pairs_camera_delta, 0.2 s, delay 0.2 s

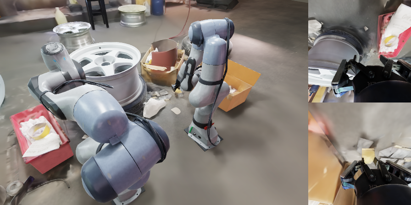R 194 -112 1427, -14 46 87, -87 36 -33, 42. L -425 -43 860, -23 42 88, -85 36 -39, 88. Camera 922, 0 -74 -67

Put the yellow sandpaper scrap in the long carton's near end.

R: position x=+71 y=-4 z=-85 rotation rx=-6.9 ry=+6.5 rz=-9.2 grip=-41
